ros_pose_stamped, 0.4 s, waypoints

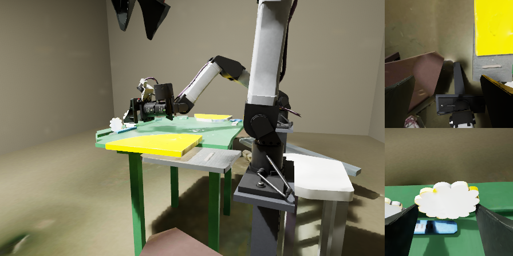R 590 1 48, 100 -5 -8, -5 -100 -2, 74. L 280 356 316, 49 1 -87, -1 -100 -2, 87. Camera -37 783 199, 39 -90 -20, -92 -40 0
right_pose: {position: {x: 0.5903, y: 0.0011, z: 0.0480}, orientation: {x: 0.736, y: -0.027, z: 0.677, w: 0.008}}
right_gripper: {position: 0.0743}
left_pose: {position: {x: 0.2800, y: 0.3563, z: 0.3155}, orientation: {x: -0.968, y: 0.009, z: -0.252, w: 0.007}}
left_gripper: {position: 0.0870}

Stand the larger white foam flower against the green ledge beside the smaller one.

right_pose: {position: {x: 0.5894, y: -0.0001, z: 0.0416}, orientation: {x: 0.738, y: -0.023, z: 0.674, w: 0.012}}
right_gripper: {position: 0.0709}
left_pose: {position: {x: 0.2799, y: 0.3563, z: 0.3157}, orientation: {x: -0.968, y: 0.009, z: -0.252, w: 0.007}}
